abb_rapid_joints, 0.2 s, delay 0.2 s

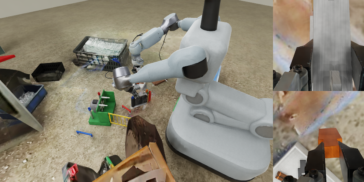R joints 10 56 -71 84 -6 2 -69, 438 -113 223, -10 6 -99, 59 81 -1, 14. L joints -2 -74 89 -55 -28 -17 50, 373 -27 107, -36 -44 -82, -77 63 0, 29. Camera -36 773 1090, 34 -62 -71, -88 -48 0
T_ROB_R: MoveAbsJ [9.9,56.4,-70.7,84.0,-6.4,1.9,-68.7], vmax, fine, tool0;
T_ROB_R: g_MoveTo 13.8;
T_ROB_L: MoveAbsJ [-2.4,-74.5,88.5,-55.4,-27.8,-16.6,50.3], vmax, fine, tool0;
T_ROB_L: g_MoveTo 29.0;

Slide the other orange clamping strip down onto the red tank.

T_ROB_R: MoveAbsJ [13.4,54.7,-73.0,89.2,-3.9,-1.3,-68.6], vmax, fine, tool0;
T_ROB_R: g_MoveTo 0.0;
T_ROB_L: g_MoveTo 0.0;
